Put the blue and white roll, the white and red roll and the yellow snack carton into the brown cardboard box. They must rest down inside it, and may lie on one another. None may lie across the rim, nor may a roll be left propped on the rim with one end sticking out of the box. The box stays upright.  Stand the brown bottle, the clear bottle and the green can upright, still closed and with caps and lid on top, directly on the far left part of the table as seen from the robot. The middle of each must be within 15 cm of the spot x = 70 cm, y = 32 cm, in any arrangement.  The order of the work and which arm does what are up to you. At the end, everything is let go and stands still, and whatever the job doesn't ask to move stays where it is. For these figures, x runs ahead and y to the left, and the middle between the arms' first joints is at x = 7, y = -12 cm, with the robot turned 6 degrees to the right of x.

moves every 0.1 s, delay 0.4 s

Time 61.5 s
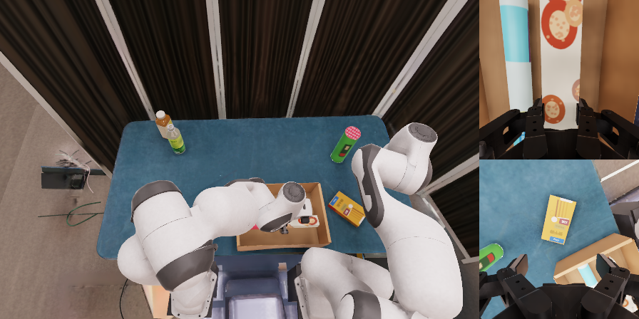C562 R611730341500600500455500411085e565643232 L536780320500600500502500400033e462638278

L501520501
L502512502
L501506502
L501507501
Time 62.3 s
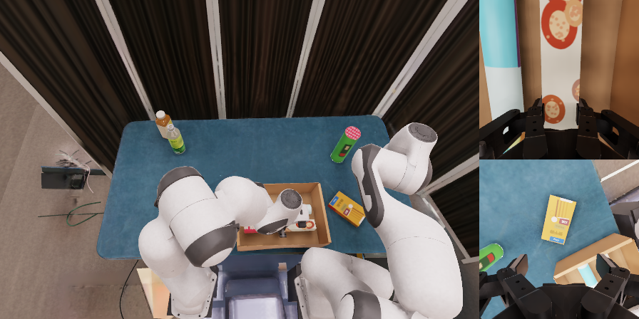C562 R611730341500600500455500411085e565643232 L536793320500600500502500400033e473642289

L501505501
L501503501500500500521
L501502501500500500521
L501501501500500500521
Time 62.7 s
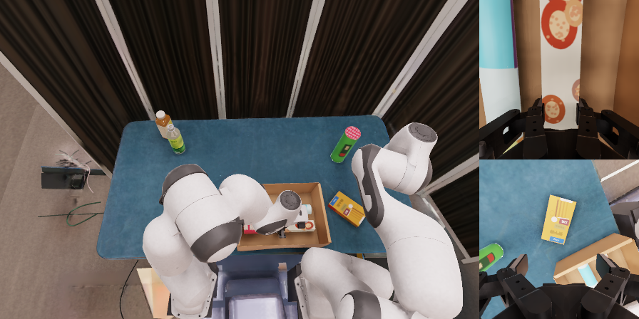C562 R611730341500600500455500411085e565643232 L536796320500600500502500400033e475643291

L501501501500500500515
L501501501500500500506
hold
hold
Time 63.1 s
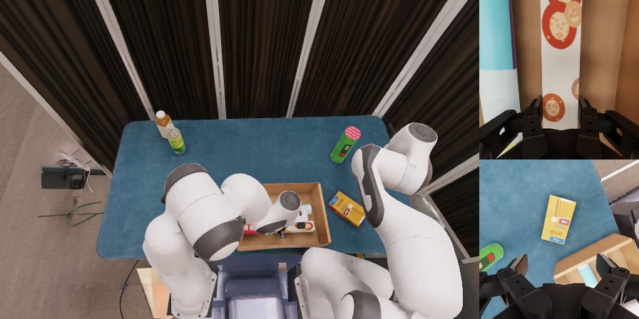C562 R611730341500600500455500411085e565643232 L536797320500600500502500400044e475643291

hold
hold
hold
hold
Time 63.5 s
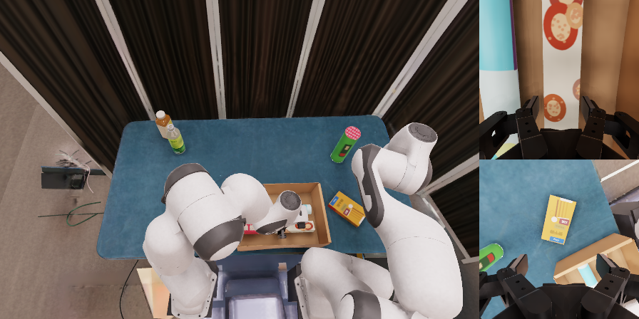C562 R611730341500600500455500411085e565643232 L536797320500600500502500400054e475643291

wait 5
R504511497501501502460 L501485501
R509522494502502503460 L501470501
R512530491503503504460 L505461503500501501460
R512528492503503504466 L509464505499502501460
R509521494503502503474 L518475510497506501461
R509518495503502503483 L523479514496509500471
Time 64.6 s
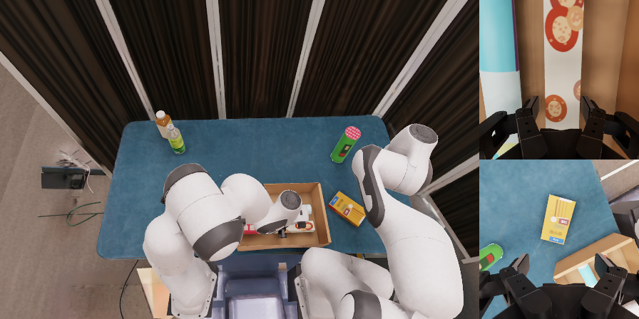C562 R612734340497600501453500412073e566643232 L538792321501600500502500400054e473642289

R507517496502502503492 L525481515496509500481
R507518495502502503500 L526484514496509500491
R508518496502502502500 L527485514495509500500
R507518495503502502500 L528484515495509500500
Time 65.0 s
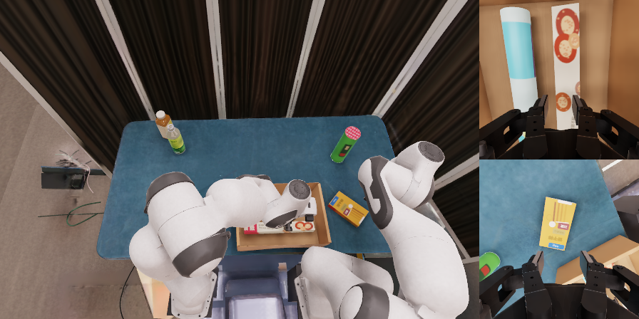C562 R616743337493600505449501414038e567643234 L544780325500600498493498400022e468640284

R507518495502502503500 L527484516496509501500
R507518495502502503500 L528485515497508501500
R508518495502502503500 L528486515497507500500
R508518495503502502500 L528488516496508500500
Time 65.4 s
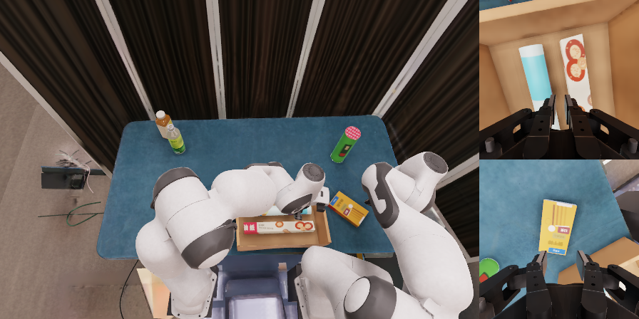C562 R619750335490599507447501415038e568642236 L554774331500600493482494402013e471641288

R508518494503501502500 L528489517496510501500
R507518495502501502500 L530489516495511501500
R507518495502502503500 L531494516495512501500
R507518496502502503500 L530499517495512501500
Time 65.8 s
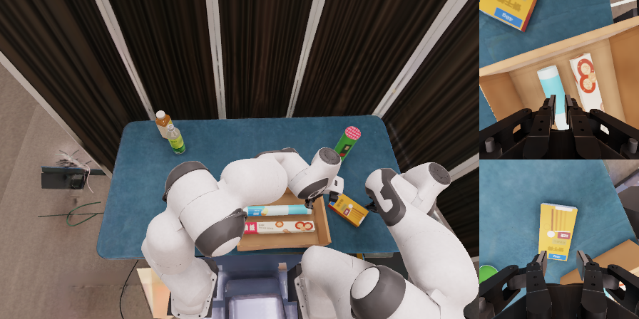C562 R622757333486598510444501417038e571640239 L565768338499599489470490405013e477645294

R507518496502502503500 L530502518496512501500
R507518496502502503500 L531503517496511502500
R507518497503502502500 L530503517496510502500
R508518496503502502500 L530505517496510502500
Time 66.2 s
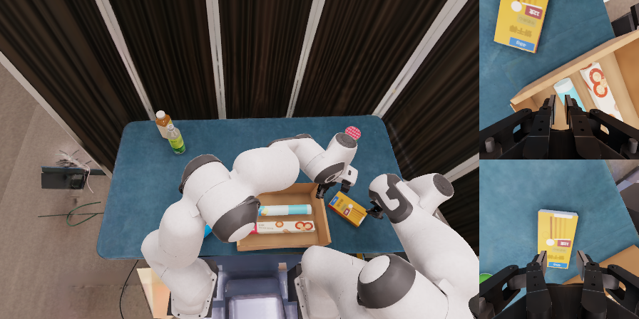C562 R625764330483598513442501419038e574639243 L577765345497599484454484412013e485652302

R508521494503502503500 L526513515496509501500
R510525493503502504500 L522519512497507501500
R510523494502502503500 L514527506498504501500
R508517497502502502500 L506526502
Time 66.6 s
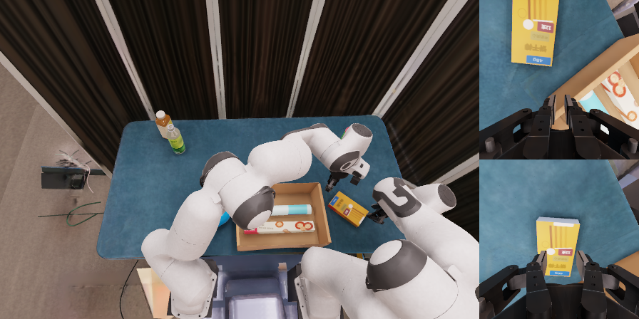C562 R628771328479596517439501421038e579638249 L589768353492598480441479422013e495664311

R505511499 L502521501
R505509498502501502500 L502515502
R504508498 L502511501
R504508499501501501500 L502507500
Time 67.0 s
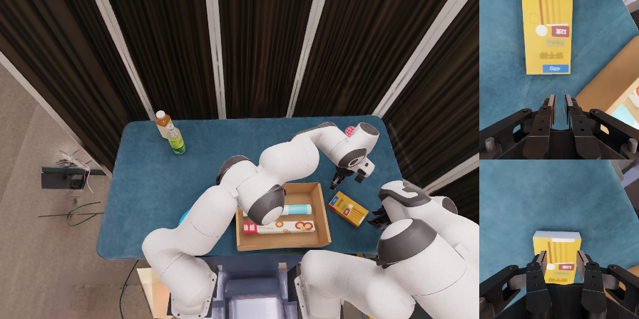C562 R632781325475595521436500423038e586637259 L596780357488597477435475428013e503679317

R504508498 L501503500
R504508497501501501500 L500501500
R503507499 L500502500
R503507499 L501503499
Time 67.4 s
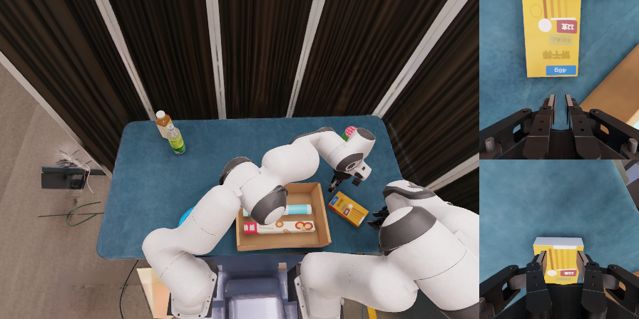C562 R633784325474594523435500424038e588637264 L597785358488597477435475428013e505682318

R503507498501501501500 L501503499
R503507498 L500502499
R503504499 L500500500
R501502500
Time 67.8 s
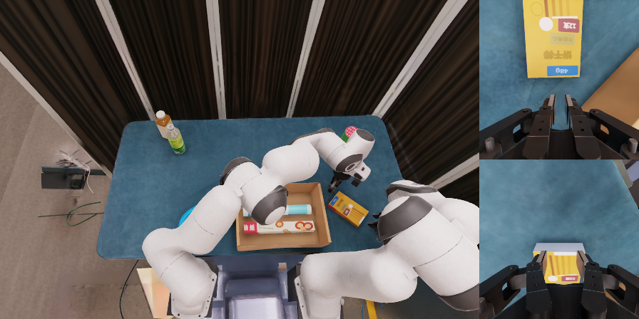C562 R635786324473593524434500425038e589638270 L597787358488597477435475428013e505683318

hold
L501498500
L501498500
hold
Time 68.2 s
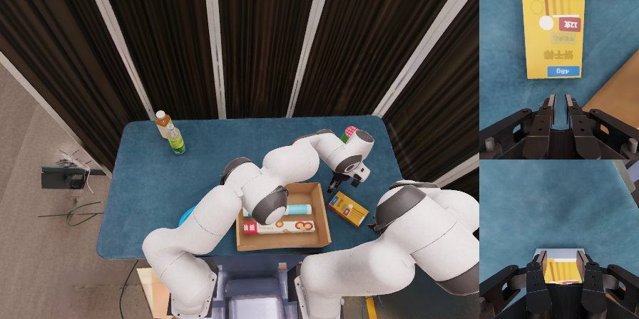C562 R636789323472593525434500425038e589638275 L597788358488597477435475428013e505684318

hold
hold
hold
hold
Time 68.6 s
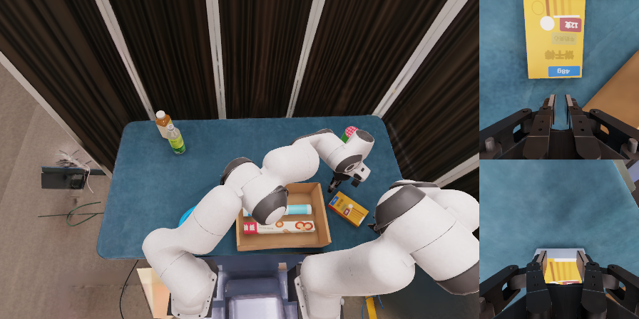C562 R635789323472593525433500425038e589639279 L597788358488597477435475428013e506685319

R499512502 L501511498
R497523503 L503523497
R497526503 L504526497
R498519506 L505520498
R500507505 L503507500
R501506500 L502504500
R498504502 L503504498
R495502506 L506503496
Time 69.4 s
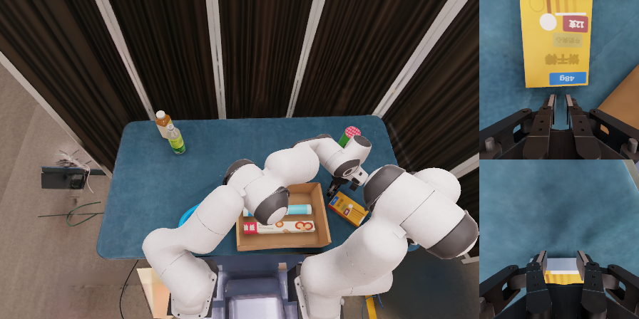C562 R634796324472593524434500425038e589642291 L598796356489596476435475428013e507688319

R494501506 L508500495
R495500505 L506500496
R495500504 L504500498
R495499504 L504500498
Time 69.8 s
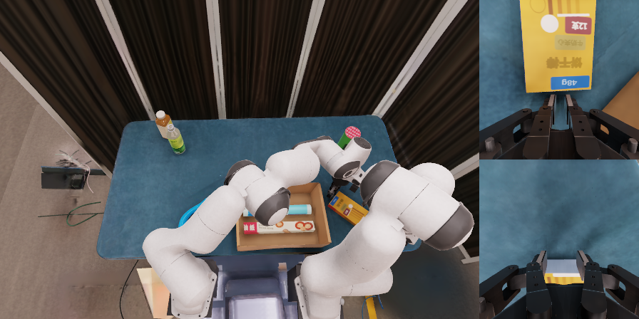C562 R633798325472593525434500425038e589643294 L599797355489597476435475428013e508689319

R496475503 L504475497
R496451503 L504451497
R495437503 L502437497
R495440499e485497391 L502444494
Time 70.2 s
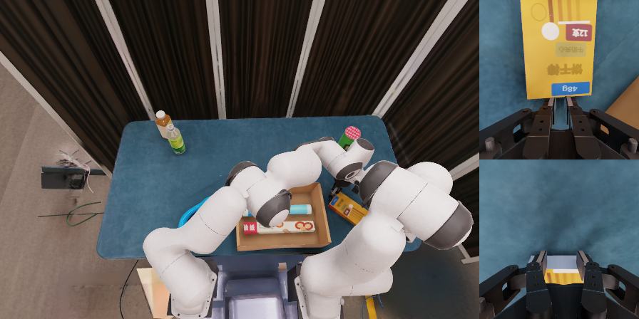C562 R632798326473593525433501425038e588642288 L600797355488597477435475428013e508688318

R497462499e485502439 L504478493
R498481500e490502476 L504499495
R495502500 L504506495
R497504502 L505502496
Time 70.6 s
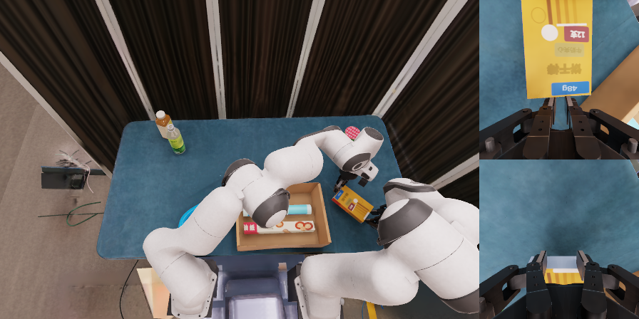C562 R632780327472592526433501426038e588638264 L600775355488597478435475428013e506682316

R498500503 L505498497
R497499502 L504499496
R496500502 L504500496
R497500502 L504499496
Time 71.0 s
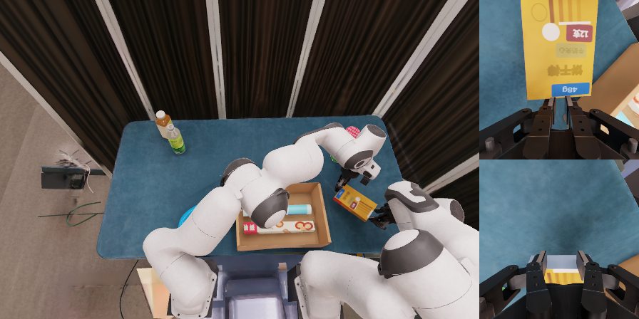C562 R632776327473593525433501426038e585638252 L600775355488597477435475428013e506680316

R497500502 L504499496
R497500502 L504499496
R497500502 L504499496
R497500502 L504499496
R497500502 L504499496
R497500502 L504500496
R493486502 L500486495500499499500
R490473501500498501500 L496473495500498499500
R482471502500493501500 L483471490500493499500
R478481503500489501500 L475481486499489499500
R474495505498487501500 L469495484499487498500
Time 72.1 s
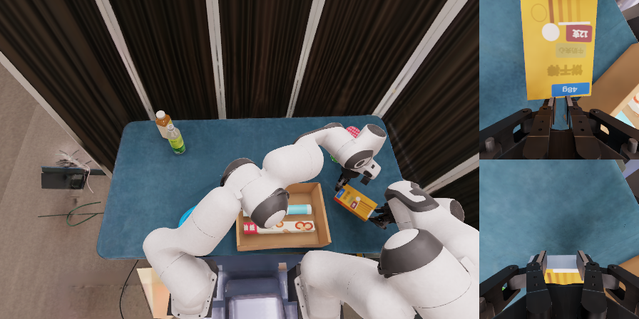C562 R632775327473593525433501426038e584638251 L600774355488597477435475428013e505679315

R474496507499487501500 L471497486500486498500
R473495506500487501500 L471496485501487498500
R471496504500488500500 L471497485501488498500
R469498503499489500500 L471499486500489498500
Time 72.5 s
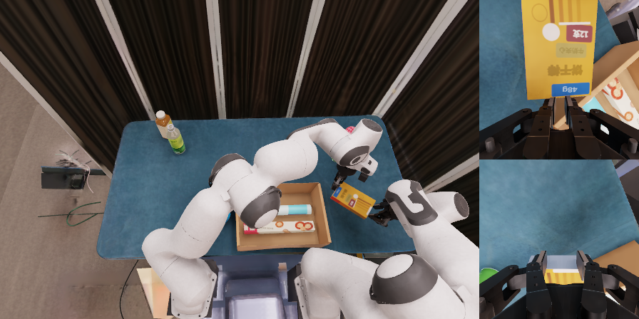C562 R625766328469593521444500417038e579640241 L589765352491597476446474420013e496665311

R468499504499489501500 L471499487500489498500
R469500505500489501500 L472499488500489498500
R468500504500489501500 L472499487500488498500
R467500504500489500500 L472499487500488499500
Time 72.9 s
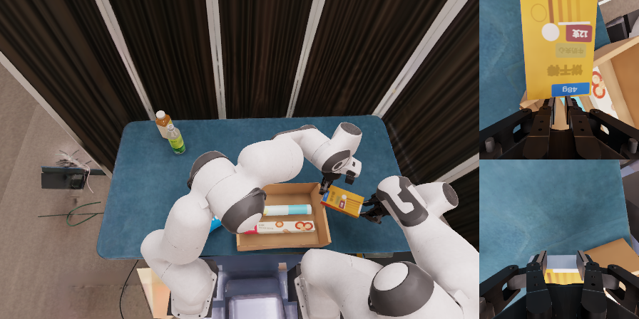C562 R614764329466593515460501408038e579641238 L575764346495597475461475411013e485653305

R467500504499488500500 L473499487501488499500
R466500505499488501500 L473499487501488498500
R466501505499488501500 L473499487501487497500
R465500506500487501500 L473499487501486498500
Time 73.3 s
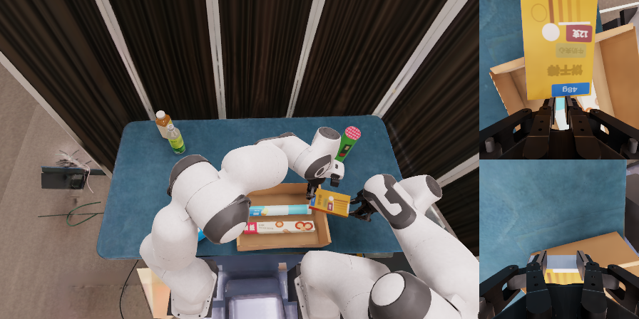C562 R604764331464593511473501404038e579642236 L563763342499597474474474407013e477646298

R464500506500486501500 L473498486501486499500
R466501505499487501500 L476499488501487498500
R465504505499488501500 L476501489501487498500
R463507505499487501500 L475504488501487498500
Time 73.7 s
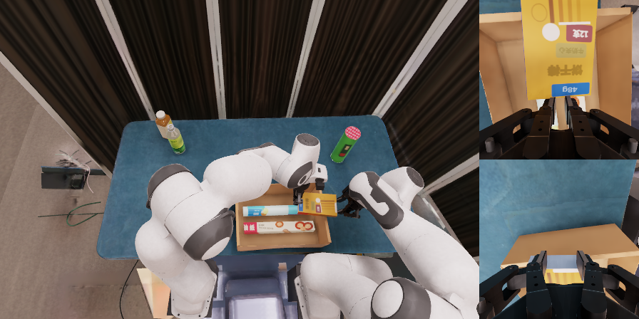C562 R592764333463593503492500400038e581642236 L550764336503597474492475404013e467640289

R462509505499487501500 L474505488502487498500
R462511505499488501500 L476507490502487498500
R464513504499488500500 L478510491502487498500
R464515504499488500500 L479511492501488498500
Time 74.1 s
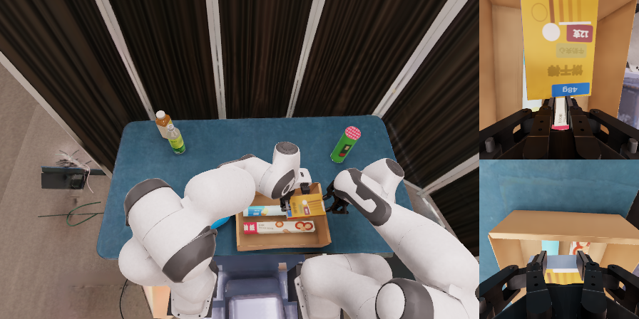C562 R579765335463593496511501401038e584641239 L537765330508597475511475404013e459637279

R467519504499489501500 L482515493501488498500
R470523504499489501500 L486518494501489499500
R483516502499494501500 L496511498502494499500
R490516499 L501513502502498498500
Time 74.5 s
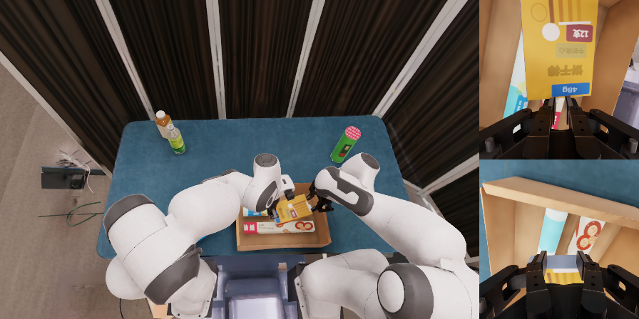C562 R564770337465593489532500405038e585639251 L523770323513597478530475408013e452636270

R494516498 L503514504
R492518497 L502516503
R493516499 L504513503
R496511500 L507508504
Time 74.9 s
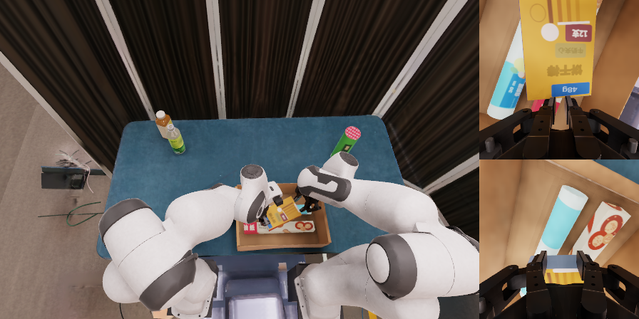C562 R557777338466593485541500409038e583637263 L517776321515597480539476411013e452636269

R497508499 L507505504
R496506499 L506503504
R496504499 L506501504
R499503499 L503500503
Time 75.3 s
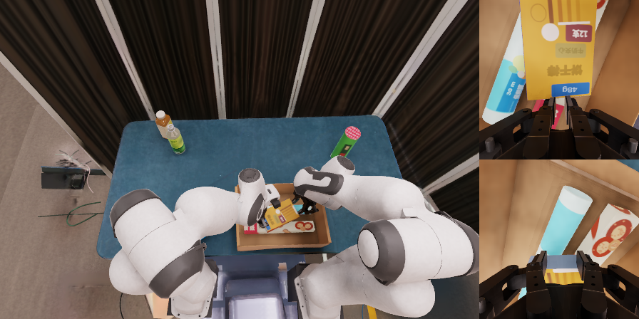C562 R556783338466593485540500408038e581636270 L516783321515597480539476411013e455636274

R502502501 L501499501
R504500502 L498498501
R506500503 L495498499
R508501503 L493499498
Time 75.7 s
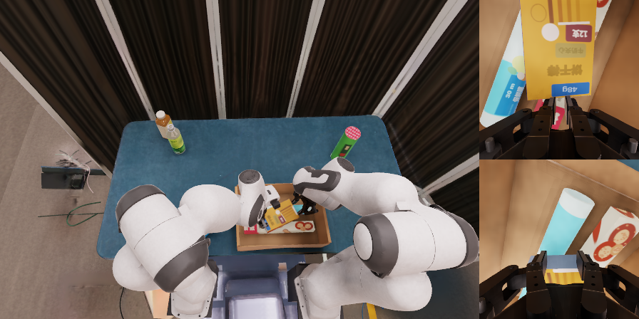C562 R556785338466593485540500408038e579637273 L516785321515597480539475411013e457637276

R508501503 L494500498
R506501502 L497500499
R504501501
R503501500
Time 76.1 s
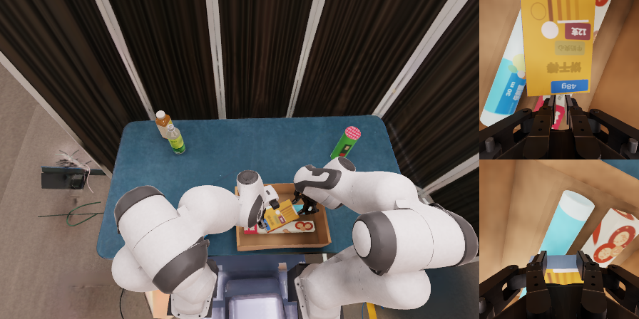C562 R557786338465592485540500408038e579637274 L515784320516597481539476411013e456636275

R503501501
R503501501
R502500501
hold
hold
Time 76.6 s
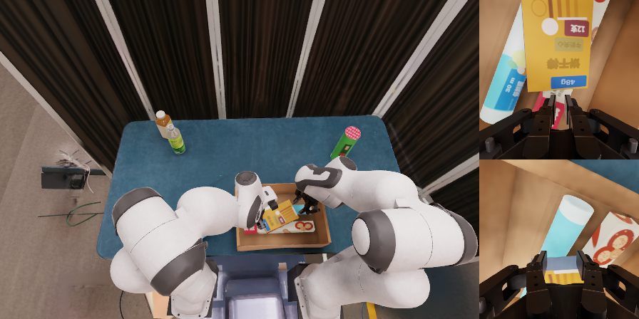C562 R558786339465592485540500408038e579637275 L515784320516597481539476411013e455636275

hold
R501489501 L498485502
R501478501 L496471503
R504471505501499499540 L487464506500496501540
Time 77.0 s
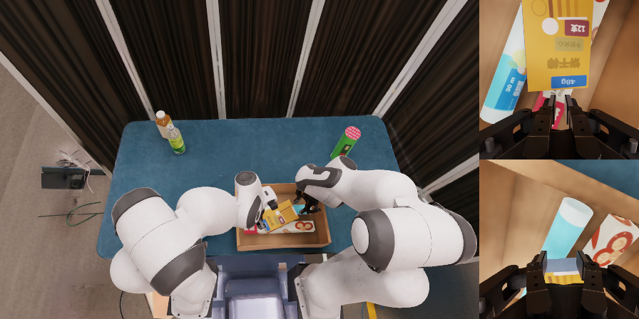C562 R558786339465593484540500409038e579637274 L514784320516597481539476411013e454636273

R508474507502498497540 L480470509500492502540
R510483509501498495540 L474480513501490503540
R509486510501497495535 L473482515501490502540
R509488510502497495527 L471482515501491502540
R512487513503497495518 L469484514501490502540
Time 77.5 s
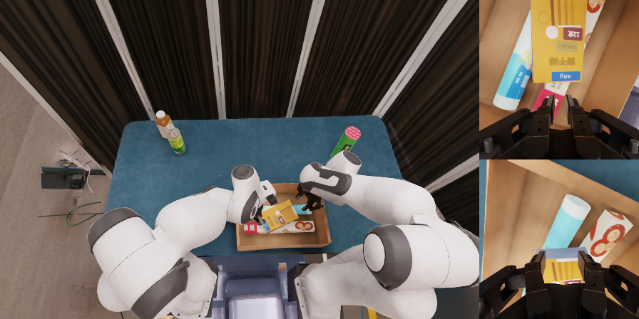C562 R560776341467593486542501409050e583637265 L510772322518597482544476414025e446637261

R514487515503496494510 L469485514501489503533
R516487517503496493500 L469487514501489503524
R515488517503496493500 L468488513501489502515
R515489516503496494500 L467489513501489502505
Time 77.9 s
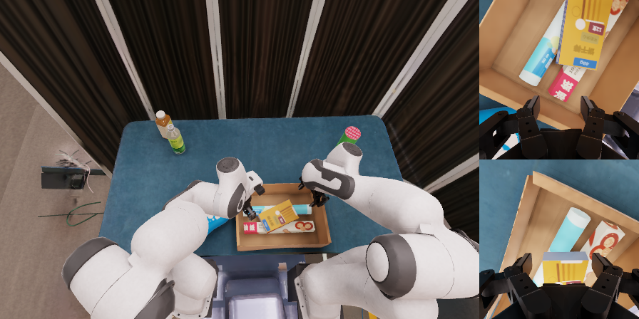C562 R564771345474596487545500411079e583637262 L501766328518597486556478420057e440639251

R515490516503497494500 L467490511500489502500
R515490518504497494500 L467489511500489503500
R515490518504496495500 L466489512500489503500e514507483
R516490518504496495500 L465488511501489503500e516507484
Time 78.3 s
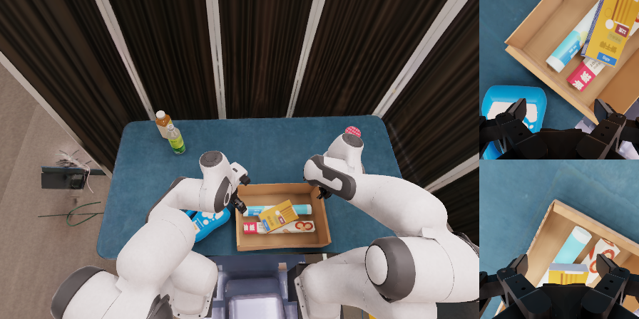C562 R570766353483598491551501414085e582637260 L488760333518598491569481430085e439642241

R516490518504497495500 L465489509500488503500
R515490518504497495500 L466489507500488503500
R515490519504496495500 L466489507500488503500
R516491519504496495500 L465488507500488503500
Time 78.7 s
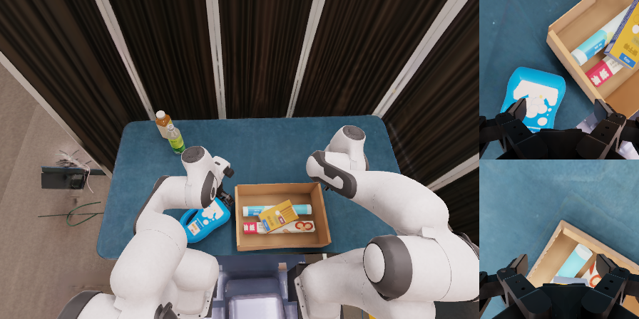C562 R577761360491600496555502417085e582637261 L475756338517598494580483442085e442645234

R516491519504496495500 L464489505500488503500
R515491518504496495500 L464489505500488503500
R515490519505496494500 L464489503500488503500
R516490519505496494500 L465488502499488503500
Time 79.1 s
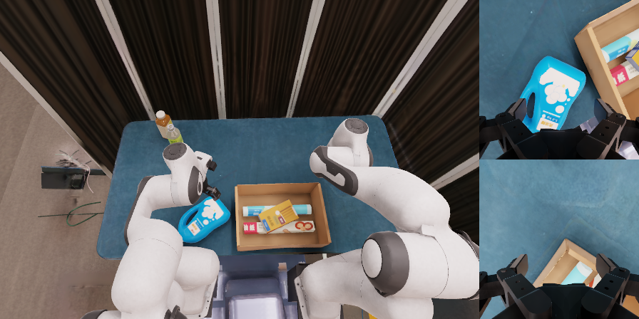C562 R583756368498600502559503420085e581636262 L461752341514599498590486458085e448648230

R515491519504496495500 L464488501499488502500
R515491519504496495500 L464489500499489502500
R516491520505496495500 L464489499499488503500
R516491518505496495500 L465489499499488503500e517498508
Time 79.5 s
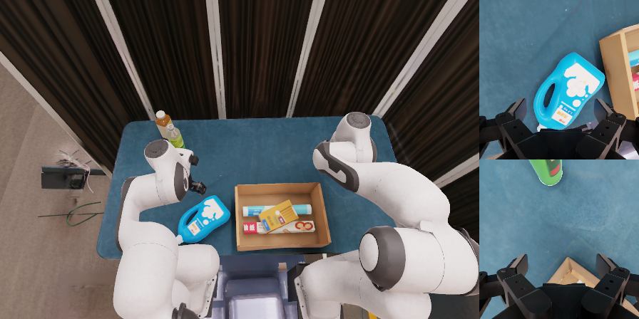C562 R590752376506599509564503423085e580636264 L447747342512599501596489474085e454649228

R516491518505496495500 L465489498499488503500
R515490520505496494500 L463490497498488503500
R515491519504496494500 L464490497498488503500
R515491519504496495500 L465489496498488502500
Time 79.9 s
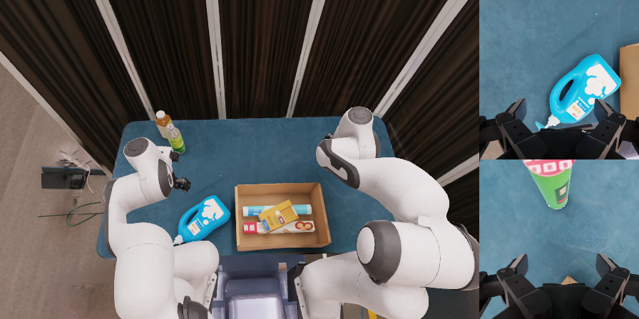C562 R596748383512598516569503427085e580636267 L432743342509600503599491492085e459649229

R516490519505496495500 L464489494498488502500
R516491519505496495500 L464490493498488502500
R514493517504496495500 L465490493498489502500
R513494518504496495500 L465490492498489502500
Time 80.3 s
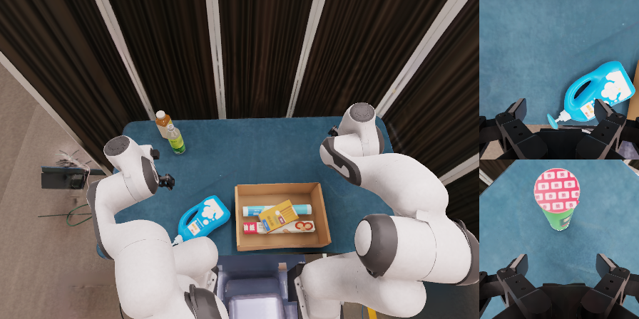C562 R603743391519595523573502431085e579636270 L418738341505600503599494510085e464648233

R512495516504497496500 L467490492498490502500
R508498510502498498500 L479494495498494501500
R506502508502498498500 L483496496498495501500
R504504508502498498500 L483496496498495501500
